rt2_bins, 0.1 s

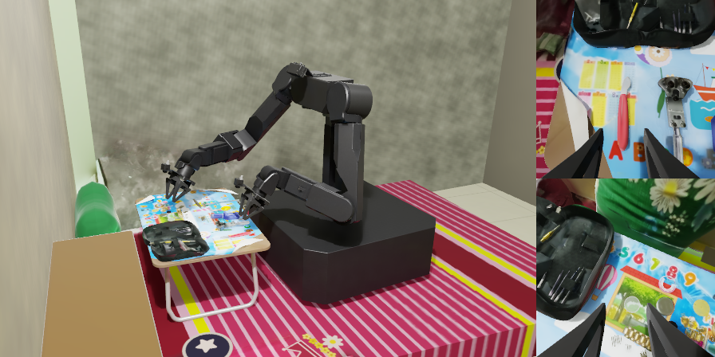R 659 -148 95, 58 21 -79, 34 -94 0, 40. L 459 80 80, 62 -2 -79, -4 -100 -1, 39. Base. Camera 1065 1550 796, -40 -85 -34, -90 43 0

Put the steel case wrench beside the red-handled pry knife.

1 128 128 128 128 128 128 153 128 128 128 128 128 128 153 128 128 128
